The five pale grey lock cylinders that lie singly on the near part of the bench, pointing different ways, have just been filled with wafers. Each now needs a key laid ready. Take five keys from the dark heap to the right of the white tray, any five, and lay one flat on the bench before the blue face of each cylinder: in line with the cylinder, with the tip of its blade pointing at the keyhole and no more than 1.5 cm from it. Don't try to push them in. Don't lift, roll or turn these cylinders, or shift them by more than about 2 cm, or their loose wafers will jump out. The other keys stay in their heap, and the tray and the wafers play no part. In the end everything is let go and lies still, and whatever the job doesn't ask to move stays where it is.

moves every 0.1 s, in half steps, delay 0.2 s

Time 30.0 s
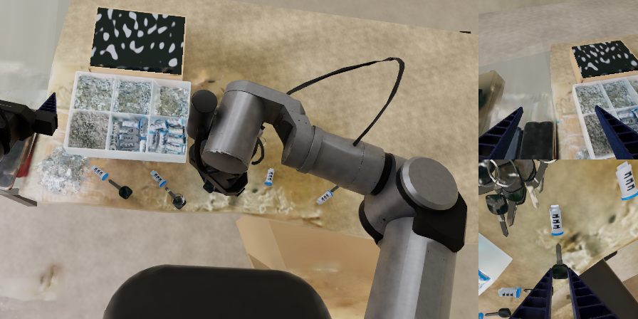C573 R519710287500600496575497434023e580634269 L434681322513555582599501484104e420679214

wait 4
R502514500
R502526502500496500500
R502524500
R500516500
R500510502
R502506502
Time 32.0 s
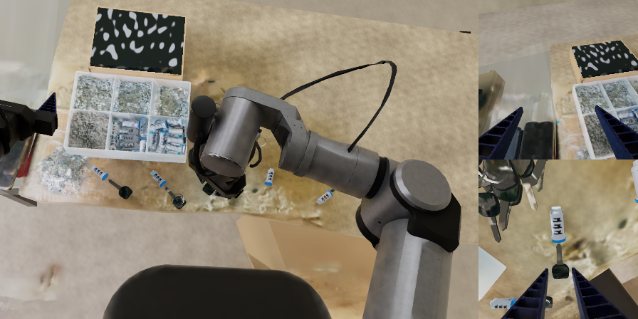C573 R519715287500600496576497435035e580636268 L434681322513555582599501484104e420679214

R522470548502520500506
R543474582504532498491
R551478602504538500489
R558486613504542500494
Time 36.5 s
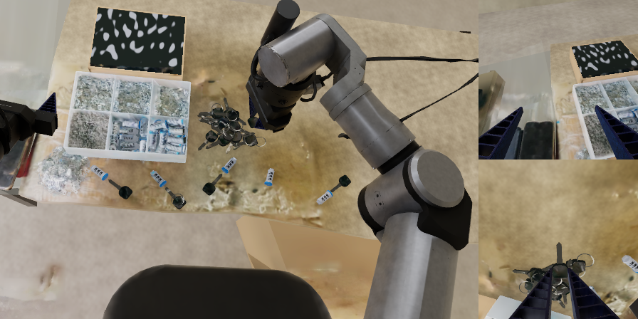C573 R542708320500600499546499411023e580629270 L434681322513555582599501484104e420679214

R514498364496424502500
R513508374496430502500
R512514386496440502500
R509518419498456502500
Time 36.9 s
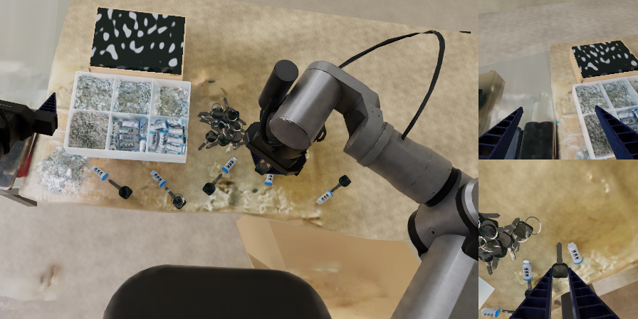C573 R545706294500600497585498447023e597628261 L434681322513555582599501484104e420679214

R507520445498470500500
R504512474498484500500
R501504492
hold
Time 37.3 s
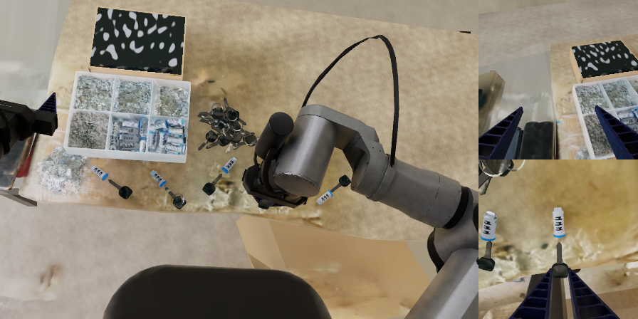C573 R547709279500600496597499474023e603628256 L434681322513555582599501484104e420679214

hold
R500512500
R500524502500504500500
R502524498
R502518498
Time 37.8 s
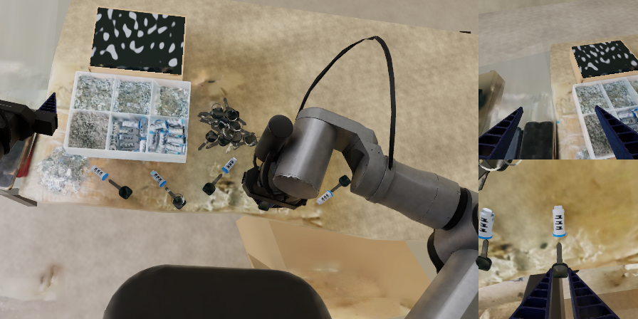C573 R547711279500600496597499475023e603629256 L434681322513555582599501484104e420679214

R500510500
R498506500
R498504500500500500514
R500504498500500500508
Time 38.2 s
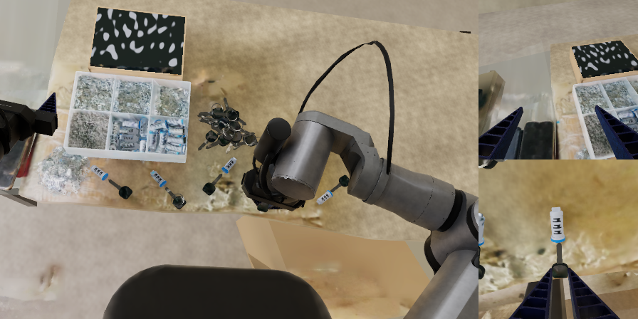C573 R547714279500600495596498474023e603631256 L434681322513555582599501484104e420679214

hold
hold
hold
hold
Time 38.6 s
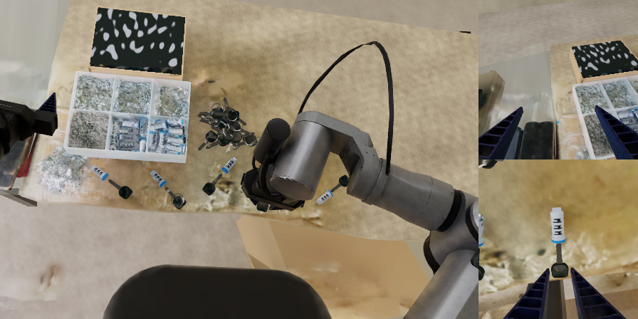C573 R547714279500600495596498474031e602630256 L434681322513555582599501484104e420679214

R500488500
R500476500
R500444500
R500420498
R498422500
R500436498
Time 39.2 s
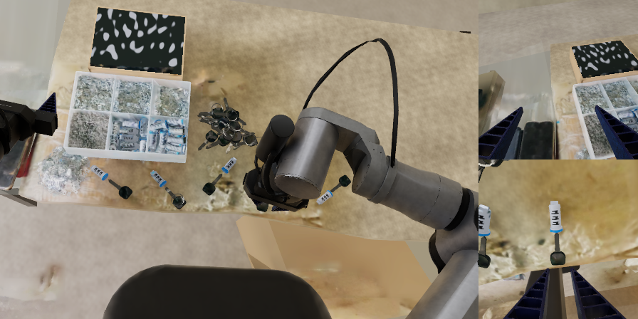C573 R547707277500600494596498473031e603627256 L434681322513555582599501484104e420679214

R500464500
R500488504
hold
hold
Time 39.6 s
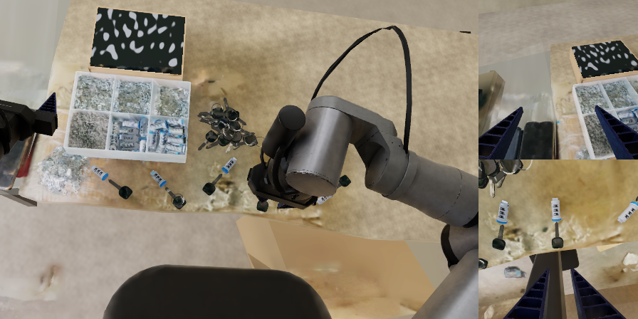C573 R547697277500600495596499474031e604622256 L434681322513555582599501484104e420679214

hold
hold
hold
hold
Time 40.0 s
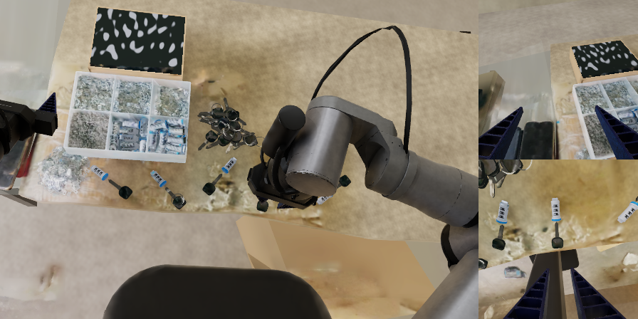C573 R547697277500600495596499474031e604622256 L434681322513555582599501484104e420679214

hold
hold
hold
hold
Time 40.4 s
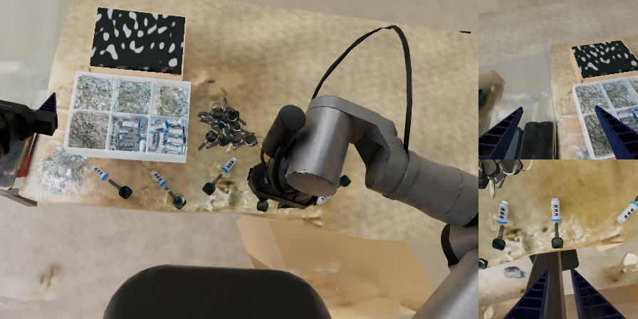C573 R547697277500600495596498474031e604622256 L434681322513555582599501484104e420679214

hold
hold
hold
hold
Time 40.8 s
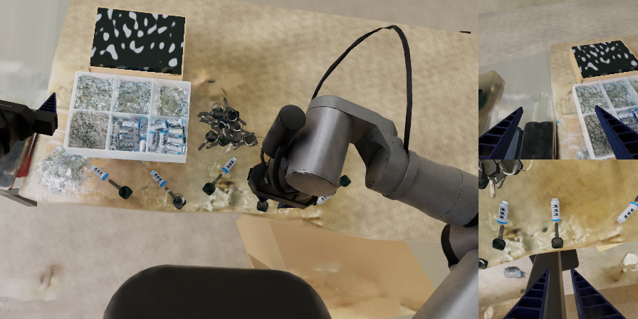C573 R547697277500600495596498474031e604622256 L434681322513555582599501484104e420679214

done
